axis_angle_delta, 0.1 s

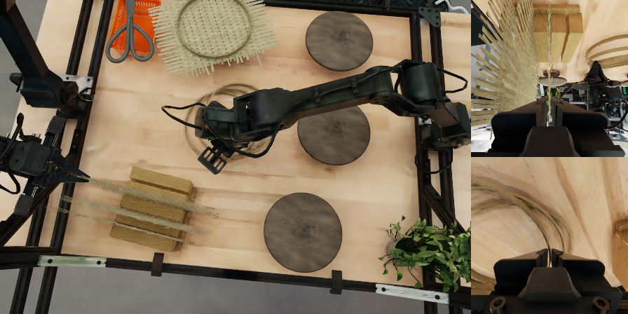R -71 69 43, 3 36 -93, -85 50 16, 3. L -206 317 193, -12 -81 -57, 99 -15 -1, 1. Camera -305 20 829, 25 2 -97, 9 -100 1

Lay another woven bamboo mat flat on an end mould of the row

right position: 0.0 0.0 0.5; rotation: -0.23 -0.96 -0.14 0.1; gripper: 0.0
left position: 0.1 0.0 0.9; rotation: 0.72 -0.69 0.07 0.2; gripper: 0.0
